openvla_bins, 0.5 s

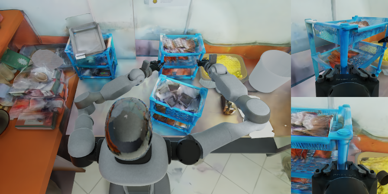R 397 -275 1293, -8 -43 90, 100 -8 5, 25. L 131 -262 1292, 63 -45 63, 75 57 -34, 21. Camera 1193, 0 -51 -86

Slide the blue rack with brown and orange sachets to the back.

128 128 128 128 128 128 99 128 129 128 128 128 128 100
